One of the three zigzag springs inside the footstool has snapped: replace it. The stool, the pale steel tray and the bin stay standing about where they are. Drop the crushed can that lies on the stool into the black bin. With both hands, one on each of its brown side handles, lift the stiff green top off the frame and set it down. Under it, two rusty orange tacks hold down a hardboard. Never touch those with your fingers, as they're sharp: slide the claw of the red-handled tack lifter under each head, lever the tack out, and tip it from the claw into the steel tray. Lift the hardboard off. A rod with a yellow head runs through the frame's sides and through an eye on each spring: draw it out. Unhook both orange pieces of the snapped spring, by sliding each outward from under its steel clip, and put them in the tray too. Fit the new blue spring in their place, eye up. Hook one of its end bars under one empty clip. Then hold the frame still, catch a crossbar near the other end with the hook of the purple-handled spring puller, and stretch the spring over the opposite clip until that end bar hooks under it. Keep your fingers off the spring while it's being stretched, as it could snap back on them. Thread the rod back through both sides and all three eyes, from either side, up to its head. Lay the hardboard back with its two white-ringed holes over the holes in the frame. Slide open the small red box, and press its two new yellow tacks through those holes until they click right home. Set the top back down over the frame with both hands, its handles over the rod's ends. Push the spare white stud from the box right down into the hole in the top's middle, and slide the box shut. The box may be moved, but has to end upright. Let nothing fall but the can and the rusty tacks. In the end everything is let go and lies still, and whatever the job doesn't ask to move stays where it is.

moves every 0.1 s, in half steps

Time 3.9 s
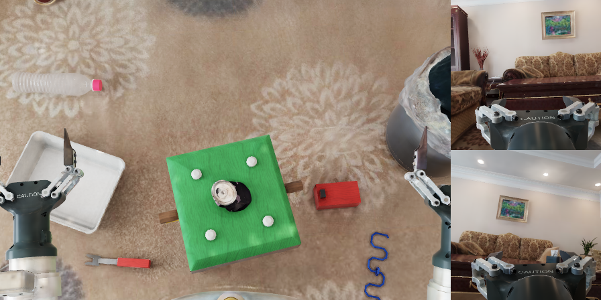C569 R583657322506467594599489489102e571673160 L427676327491491599600499509101e444675163

R486526507482488495500
R473552513463478490500
R461564516451470484500e624442496
R455572518445466484500e639446518
R451572518445464482500
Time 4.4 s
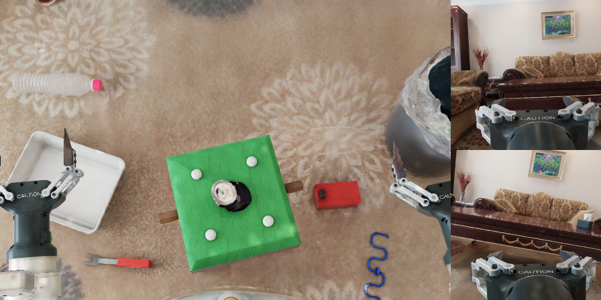C569 R575675326482508598596481519102e594664163 L427676327491491599600499509101e444675163

R455570518445464482500
R455568522447464482500
R455568524447464482500
R451578520447462480500
R445582519449460480500e639406704
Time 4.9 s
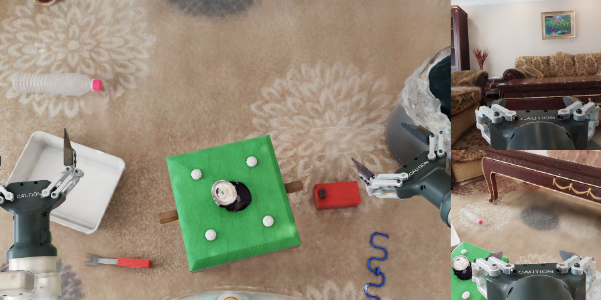C569 R562694329459554574582487555102e625658190 L427676327491491599600499509101e444675163

R430588511455460478500e608398713
R428594505461460474500
R404594494469460479500e528418713
R395604487473456473500e502420728
R383618477475452469500e479426741
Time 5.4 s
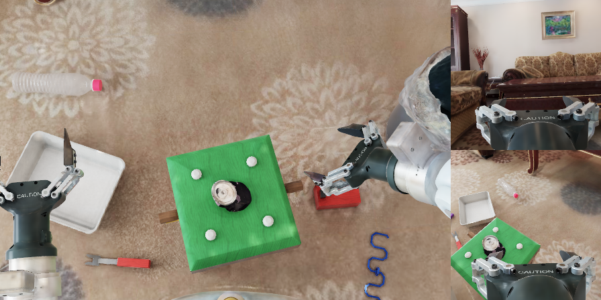C569 R539711329448574543561498579102e638643234 L427676327491491599600499509101e444675163

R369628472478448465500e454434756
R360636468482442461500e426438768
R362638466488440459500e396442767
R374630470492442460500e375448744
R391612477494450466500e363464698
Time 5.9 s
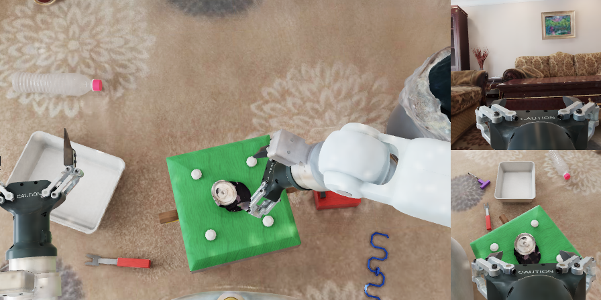C569 R506735321452587514526499596102e623638278 L427676327491491599600499509101e444675163

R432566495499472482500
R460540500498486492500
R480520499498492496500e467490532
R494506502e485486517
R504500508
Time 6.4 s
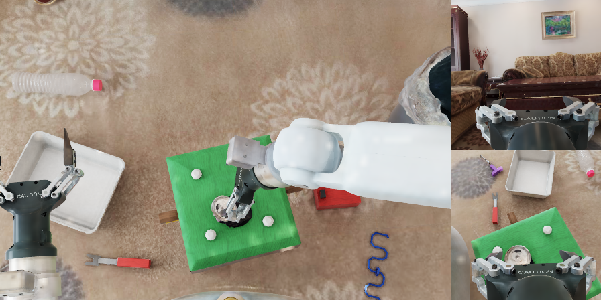C569 R498743320456590507516499599102e609636292 L427676327491491599600499509101e444675163

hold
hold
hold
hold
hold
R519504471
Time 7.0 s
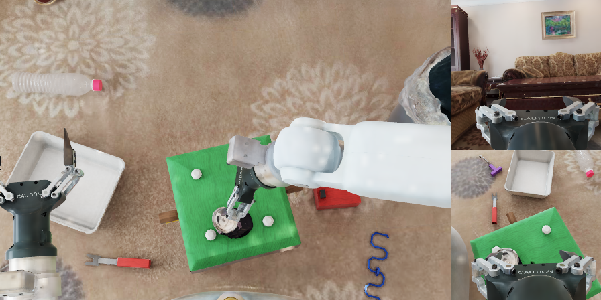C569 R499743320456590508516499599102e610636292 L427676327491491599600499509101e444675163

R539510440
R541512428
R529508437e521474487
R512502465e506472502
R508500490
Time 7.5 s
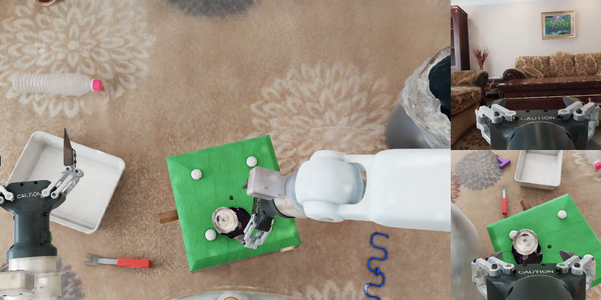C569 R506745309456590508516499599102e616633287 L427676327491491599600499509101e444675163

hold
hold
R496526496
R494552494
R496562492
R496558498e467508526
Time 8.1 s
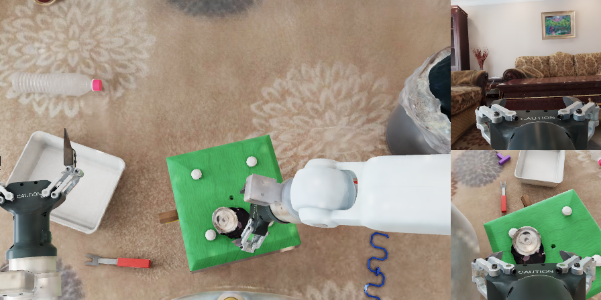C569 R505754308456589508516499599102e613637289 L427676327491491599600499509101e444675163

R496548500e465500530
R500542502
R500524504502502498460
R500510500500502498460
R500502496500500500460
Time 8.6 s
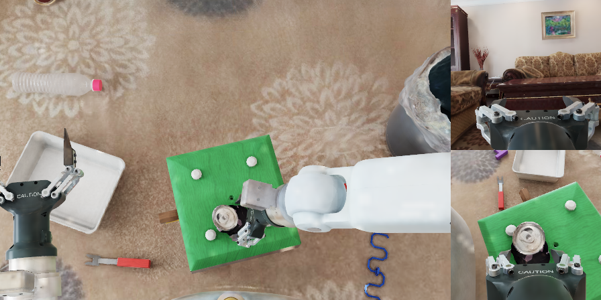C569 R504760308457590509517498599071e608638292 L427676327491491599600499509101e444675163

R500502498500500500460
R500502498500500500460e496494504
R500502496500500500460
R500502496500498500460
hold
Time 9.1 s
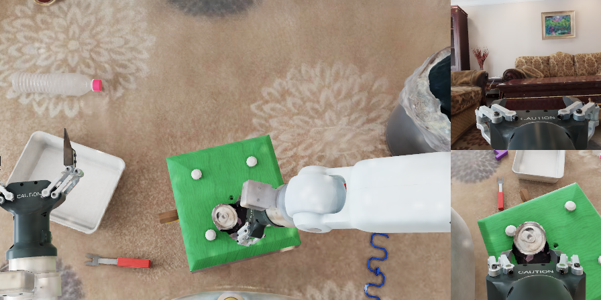C569 R504760309456590509516498599069e608638293 L427676327491491599600499509101e444675163

hold
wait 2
R510466498
R520430497
R530394509502504502490
R539378512e553404468
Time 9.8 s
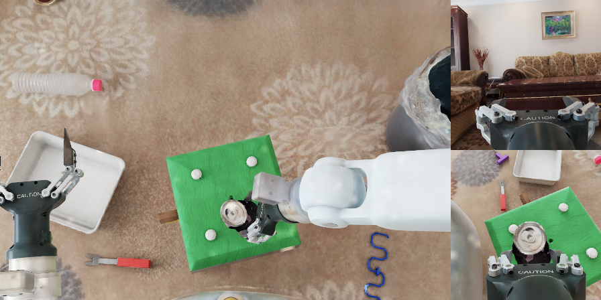C569 R509749308457590508517499598069e614630290 L427676327491491599600499509101e444675163

R561390527504512502490e560404449
R582410540506520504490
R602448547504528504490
R609470559506532506490
R613486563506536506490
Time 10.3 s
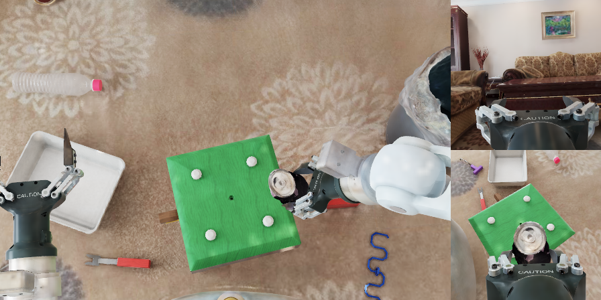C569 R533730319457588521539497592069e632615269 L427676327491491599600499509101e444675163

R617492569506538504490e540490420
R617494569506536504490e533494426
R619494571506536504490
R621496569506538506490
R619494569508536506490
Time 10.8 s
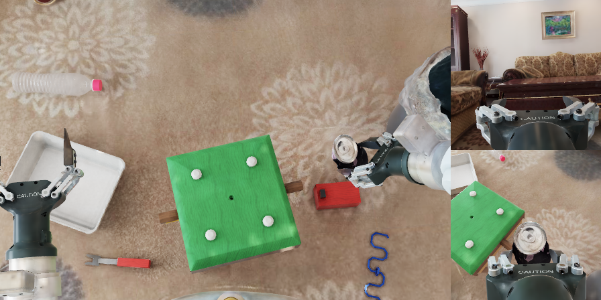C569 R560730333462585536564496577069e640614252 L427676327491491599600499509101e444675163

R621494569508536504490
R621492569506536504490
R621494569506536504490
R621498569506536504490
R623502568506536504490
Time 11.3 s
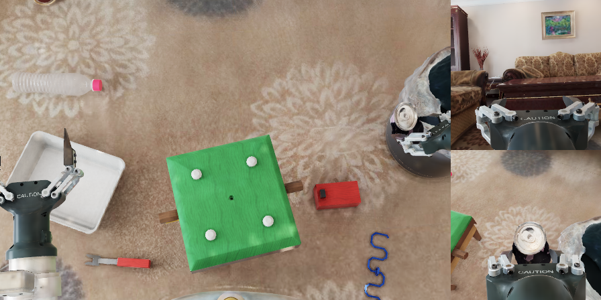C569 R592730351473581552587497550069e642615245 L427676327491491599600499509101e444675163

R625502570506534504490e500518498
R625506570506532502490e498522508
R623510568506532502490
R615512567506530502490
R609510565506528502490
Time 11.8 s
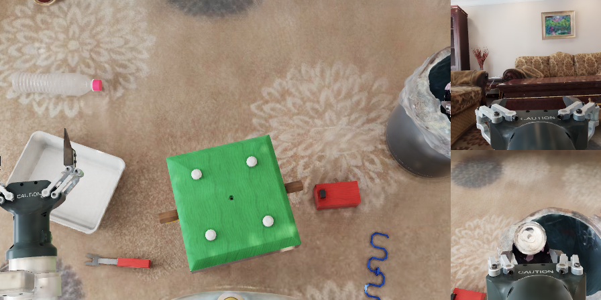C569 R621732367486578561597499523068e641619248 L427676327491491599600499509101e444675163

R584508548504522502490
R562504535502514500490
R529500521502506500490
R513496511e500510496
R502496504e502510494
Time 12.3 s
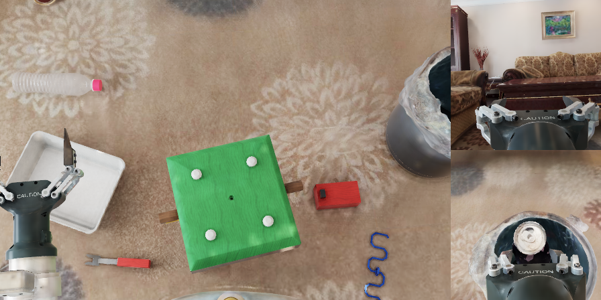C569 R631734373491578562599499515068e639621253 L427676327491491599600499509101e444675163

R504496502
R506496502
R504496502
R504496502
R502496502
R502496502
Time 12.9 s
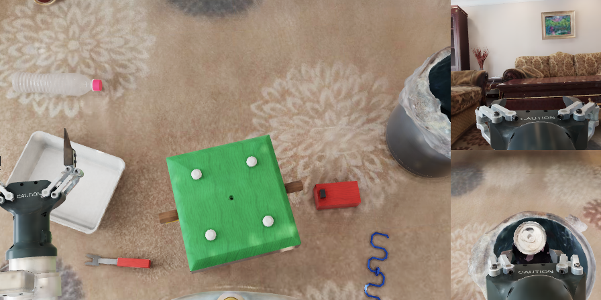C569 R631734373491577563599499515068e640622252 L427676327491491599600499509101e444675163

hold
hold
hold
hold
R500500500500500500532 L512536489491508518500
R500500500500500500532 L525572481482518535500
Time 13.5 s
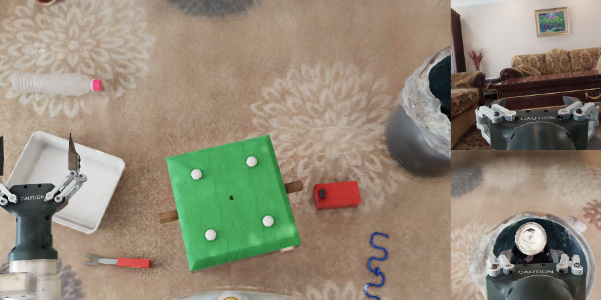C569 R632733373491577563599499515080e640622252 L429680326496494600600509504101e441673162

R500500500500500500528 L529606471472524547500e393444481
R500500500500500500511 L533616466469526555500e377438490
L540622464469528555500
L538622464469526555500
L536622464467526556500
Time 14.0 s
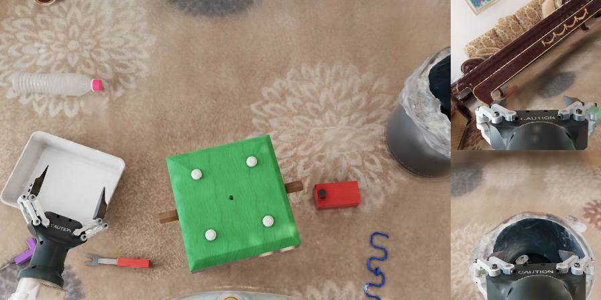C569 R632733373491577563599499515099e640622251 L438710318515525596580554473101e420663160

L538618464468528553500e439486521
R471498477502492494500 L538616466468528553500e439496531
R444494455505482488500 L538618464469528555500
R405494432507474486500 L541614468470528553500
R390492423507470484500 L542618466470528551500
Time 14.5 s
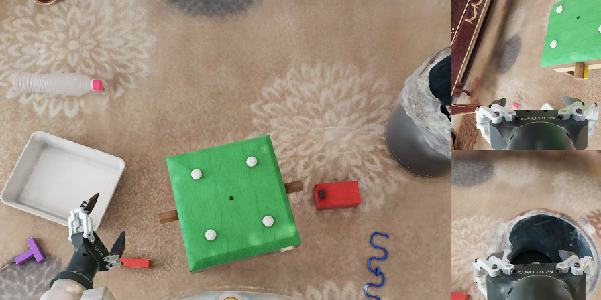C569 R624732365493576565596488524099e642620245 L446737310515557581539571442101e407663168

R378494417507466482500 L549604476480520537460
R382494419509464482500 L553594484487512523460
R378504421511458477460 L548576490492506510460
R380512423511454473460 L538556496496502502465
R381528429511450471460e500518502 L518528499498500500477e534522494
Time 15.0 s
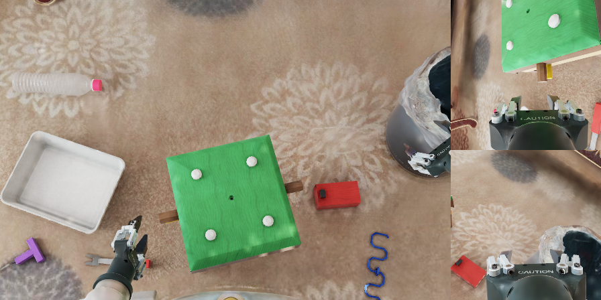C569 R596731347486572568576464554071e643619236 L458759307511568572518570431048e408674177

R391536441513448467466e497524516 L504510500500500500488e528508489
R400546449511448467478
R402546456511448467489
R410550458513448467500
R408550456513448467500
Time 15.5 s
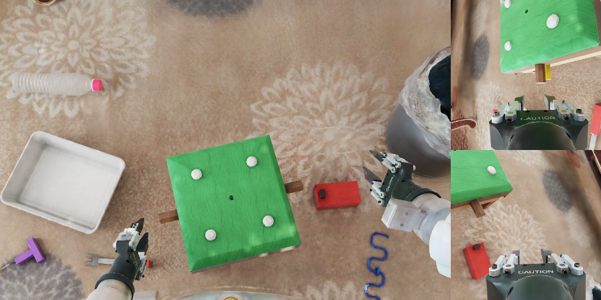C569 R570742335475568569522435573038e641626246 L458760307511568572518570431037e411676176

R414552458510450465500
R412554460510448465500 Le516502491
R429560471507464478500e472550553 Le518502491
R445566478503480488500e470556543
R465560488502492494500
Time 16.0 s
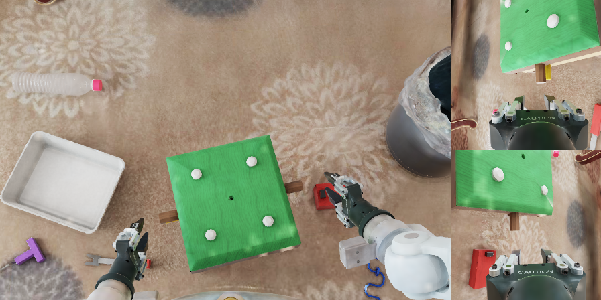C569 R552755328468569565484428568038e635636260 L458760307511568572518570431037e413676175

R472550495
R488530499
R496512498
hold
R498502496
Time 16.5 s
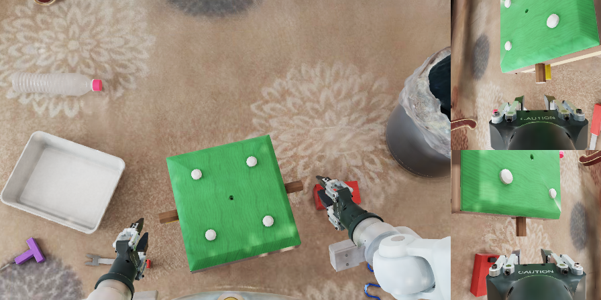C569 R550760328468569565483428568038e631641264 L458760307511568572518570431037e414677175

R498502496
R498502496
R498502498
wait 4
R476516495 L522516507
R454534492498498500500 L545534516
R450540496 L549542524
R464538510 L537540528
R479534519 L519534529
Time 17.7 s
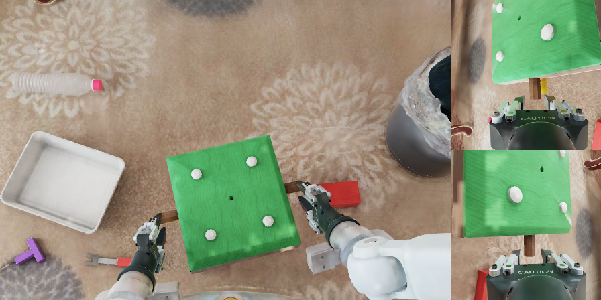C569 R540768328467569564483429568038e625649269 L467768312511568572518570431037e420684180

R489530523 L511528528
R499516518502500498462 L503516516500500500463
R500506506500500498462 L504504506500500500463
R502500502500500500475 L502500500500500500475
R502500502500500500479 L502498502500500500478
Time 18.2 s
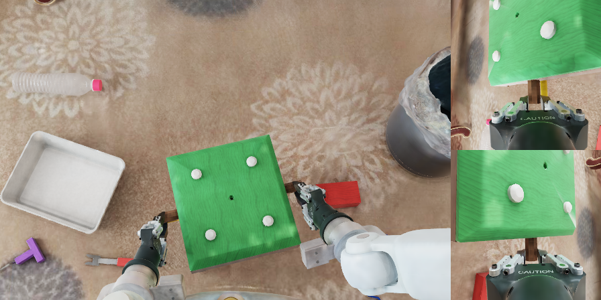C569 R539771330467569564483429568022e623651271 L467771314511569572518570431022e421687183

R502500502500500500478 L502498502500500500478
R502500502500500500478 L502498500500500500478
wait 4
R500480504 L502478504
R498460508 L500458508
R498428510 L499428512
R497406512 L499408512
R495412524 L497412528506502500490
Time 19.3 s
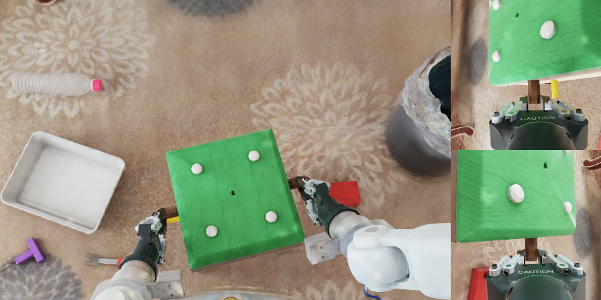C569 R540761330468571563482430570022e627644270 L468761314511570570518568429022e419685182

R496426534504502502490 L498426540504504500490e508508508
R501450570504506502490 L500452588504506500490e518542551
R507466606506508502490 L502468630506508500490
R506476628506510502490e481508525 L501478654506510500490
R506482628504510500490e475514529 L501486656504510502490
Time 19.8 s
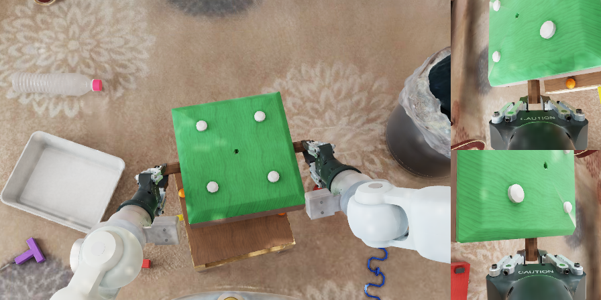C569 R542752348472571565487430570022e626640273 L470752336516570569514568428022e420695199

R506484626504512500490 L501488656504510502490
R508484626506512500490 L503488656504512500490
R508484628506512502490 L505488656504512500490
R510484628504510502490 L505488656504510500490
R510484628504510500490 L507490652504510500490
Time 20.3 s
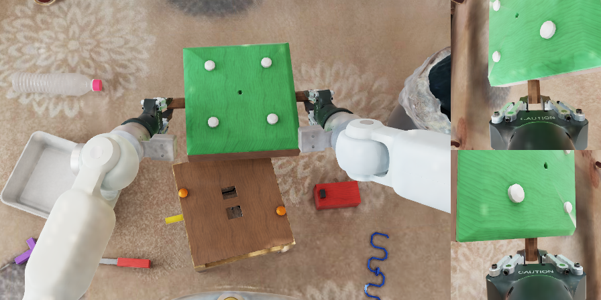C569 R545752380480571568495430571022e616644283 L472751377524570568504569428022e424701238

R510486626504512500490 L507492650502510500490
R506508598504510500490 L503514618502508500490e513476614
R505526574504506500490e455536520 L504534586e510476584
R502566534e458554508 L502572538
R501586514 L499592514500502500490
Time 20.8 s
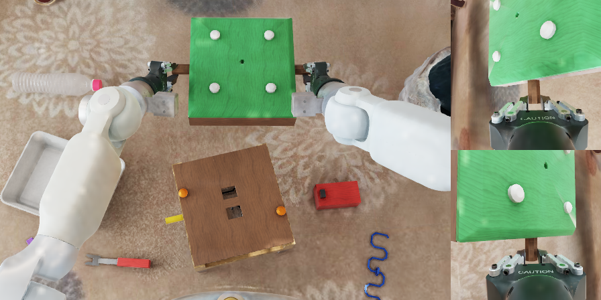C569 R546762397484570570499429571022e603652290 L473761399528569567501570428022e428697260

R500598500 L498602498
R500594500 L500600498
R502590500 L500596496
R502588498 L500594494
R502582496 L500586490e517490531
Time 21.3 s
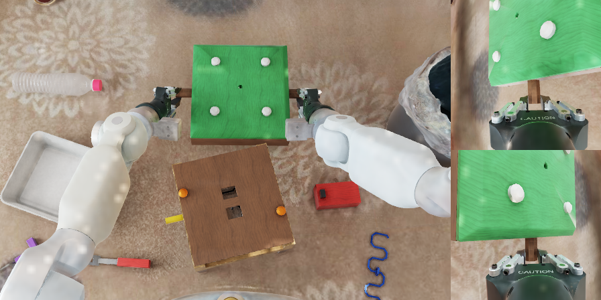C569 R546787395484570569499430571022e590668288 L473786397528569567500569428022e435697265

R504578496e437562479 L499582488e520488535
R504564498e439554479 L500568492
R504554498 L502558494
R504536506 L502540500
R504526508 L502530502
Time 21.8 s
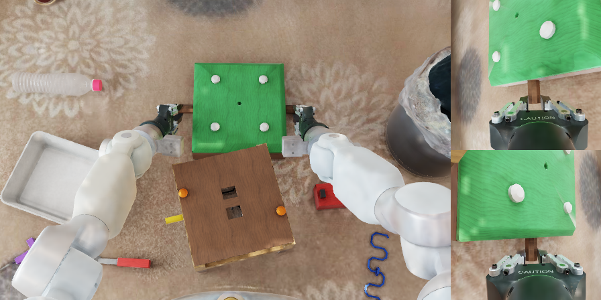C569 R546803392483570569499429571022e575679284 L472802394528569567500569428022e441694273

R504508510 L502512506
R506502506 L502504502
L502502498
L502502498
L502502498
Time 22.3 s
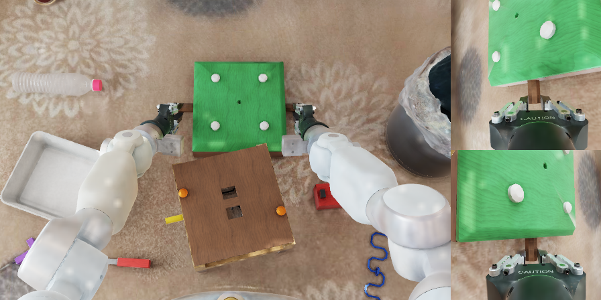C569 R546803394483569570499429570022e571681284 L473803395528569567500570428022e443692275

L502502498
L502502498
L502502498
R504500500500502498515 L502502498500500500515
R504500500500502498515 L502502498500500500515
R502500500500500500513 L502502498500500498513
R500500500500500500505
L496500500
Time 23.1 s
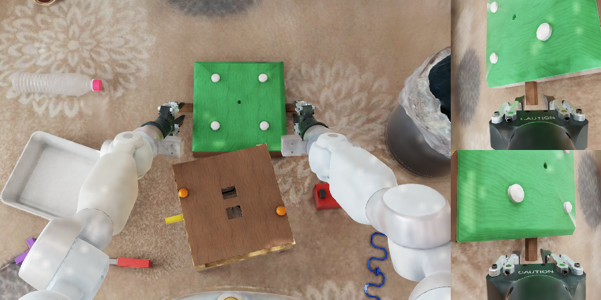C569 R546803394484569570499429570036e572680284 L473803394529569567500570428036e443693275

L498496504
L498498504
R522478491 L474480493
R543454482 L455458484
R549432474496496502500 L445444482502494498509
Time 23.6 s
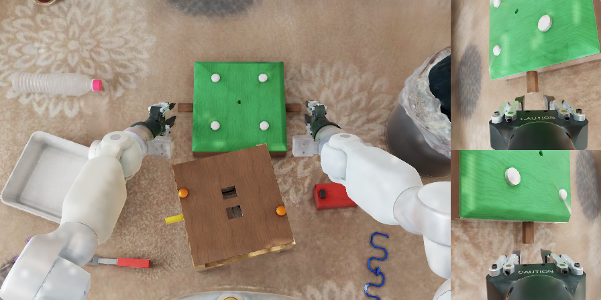C569 R555798391486570570499429571036e586674284 L466799392527570566501569427037e435696267

R526424465492492506500 L459440484502490494509
R510408448480488511500 L473452473501474482506
R507396434471484513500 L470464463499456472500
R505384432469482513500 L473472445494444464500e500526402
R501388426467482514500e588414464 L471464445494436460500e514524401
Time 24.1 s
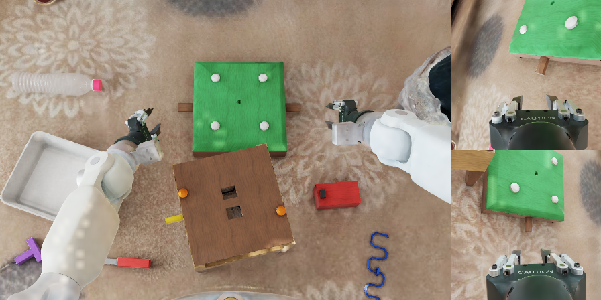C569 R561775375473583549496448585036e615651280 L455790382516567572543561434044e430702245

R498398416465482516500e570428459 L473462443496434460500
R498402412463482516500 L471462443496432460500
R496410406461480516500 L469464441494432460500e550512420
R494414404461478516500 L463462446496432460500e551506432
R498426404463480514500 L463462446496434460500
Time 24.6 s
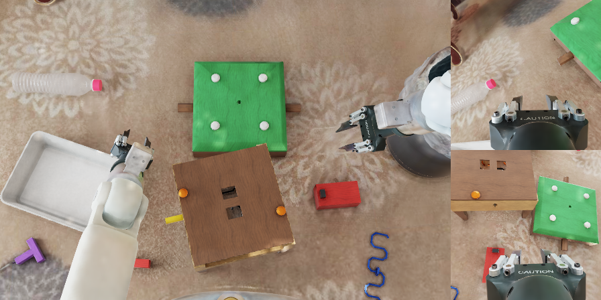C569 R561752348455589509484482597036e627637273 L446783365494570571592532476044e443706224

R496430408465482514500e515484481 L467466441494432460500
R497450430472486511500e509496488 L467470437494430462500e548496460
R496466456482492507500 L471474431492432462500e505496468
R499486478490496502500 L482488415484436467500
R500494498 L492496408480434467500
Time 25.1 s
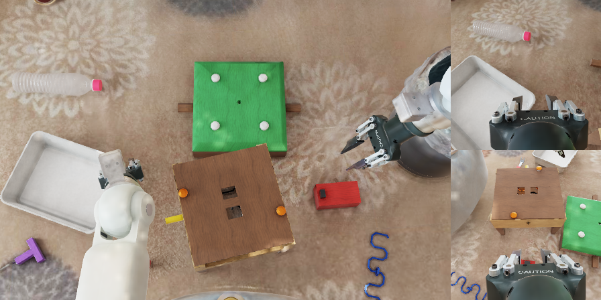C569 R561743335450586488476499597036e629634270 L439779344479582553592499538044e453705215

L511512395477438469500e491498486
L515522387473442471500e486498491
L517530383469444473500
L515532385469444473500
L523538387473442475500e491498488
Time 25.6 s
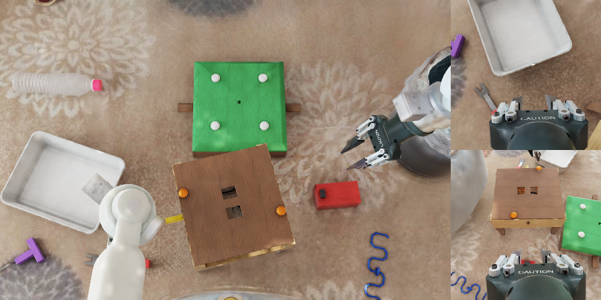C569 R561743335450586488476499597036e629634271 L445787313484597517556495583044e453704212

L519542389475440477500e485496481
L520550403485440483500
L516556417492440490500
L523546435494456492500e491494472
L514532455496470496500e483494481
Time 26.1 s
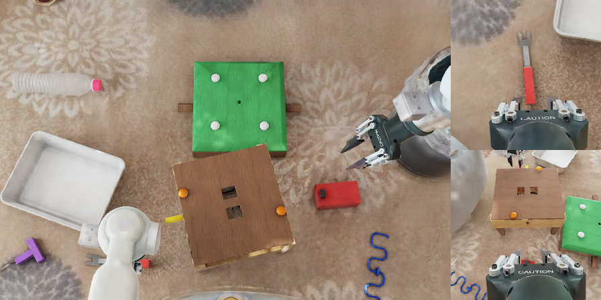C569 R561743335450586488476499597036e629634271 L451797293493600502512499599044e452703206

L503516480500486500500
L502508490
hold
hold
hold
L498524502
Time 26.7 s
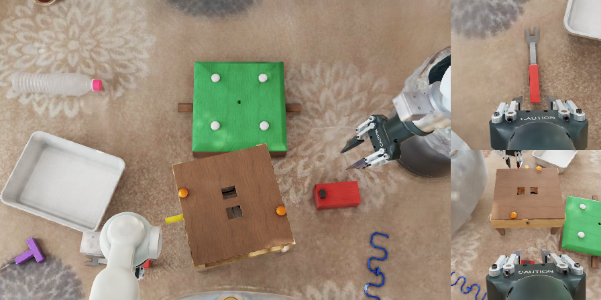C569 R561743335450586488476499597036e629634271 L452799291493600501506499600044e451703204

L498548502
L498552498e461504522
L498546496e449504522
L494526498498502500460
L502508496498502500460
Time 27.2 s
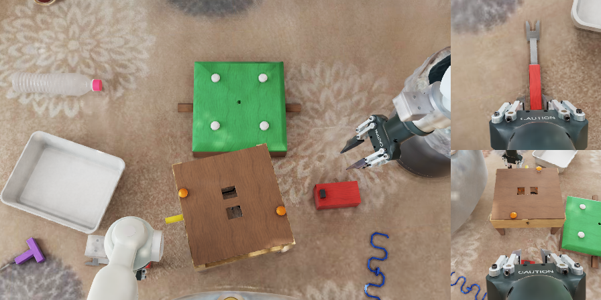C569 R561743335450586488476499597036e629634271 L451810291493600501506499600026e445703208

L500500502500502500467
L500500500500500500480
L498500500500500500480
L500500502500500500480
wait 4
L496462502
L492424504
L491396516504510502490e441490489
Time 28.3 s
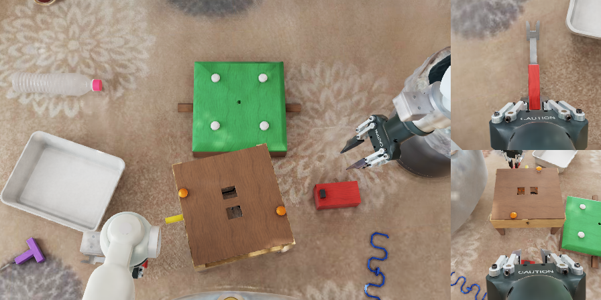C569 R561743335450586488476499597036e629634271 L451800291493600500507501600020e442703207

L493390518506518502490e420486496
L497402524510542508490
L505416526512560509490
L509428524513574511490
L505430528515580513490e404468512
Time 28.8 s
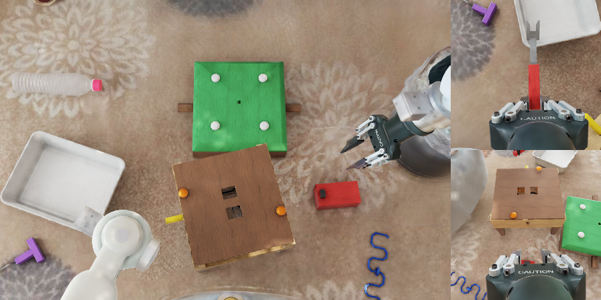C569 R561743335450586488476499597036e629634271 L449778296488598514554495584020e421698207

L509432528515582513490e401462517
L509432528515582515490
L523436529513582513490
L535440530511584512490
L567454531506582508490
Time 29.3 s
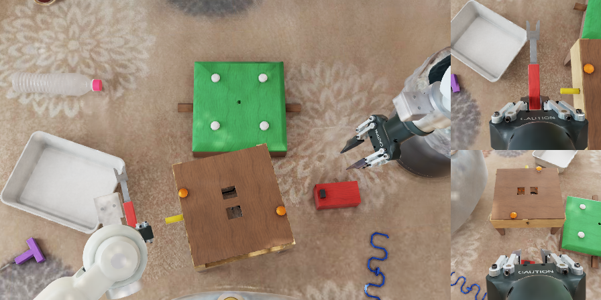C569 R561743335450586488476499597036e629634271 L452764303493595531596498529020e400688213

L597470530500580506490e463484606
L623486528494572504490e473484659
L625496528490566504490
L625500528490564504490
L622502532490562506490e535414739
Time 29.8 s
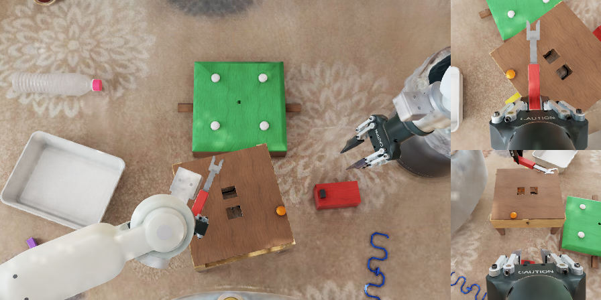C569 R561743335450586488476499597036e629634271 L487760310511597521591498459020e397679259

L607506529490554508490e560402717
L586508532494546508490
L547528522488528511490
L517540513485514517490e578434595
L499540512491504514490e557456561
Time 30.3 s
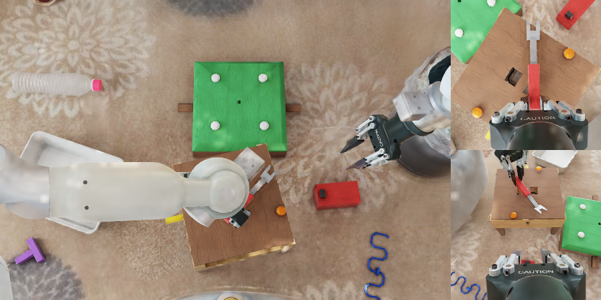C569 R561743335450586488476499597036e629634271 L503765313508599506576498435020e414660296

L497532512496500508490
L494522502
L502508498e508492508
L504502496e504490508
hold
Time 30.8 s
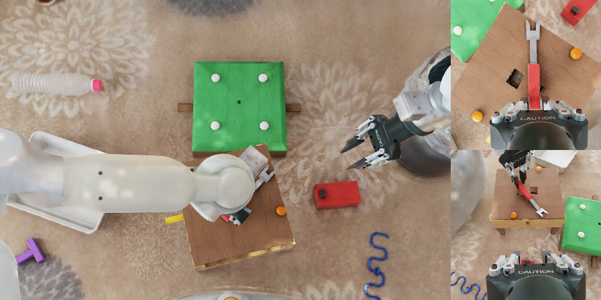C569 R561743335450586488476499597036e629634271 L503769315505600505576499436020e419658300

hold
hold
L502500498500502500514
L502500498500500500512
L500500500500500500510
hold
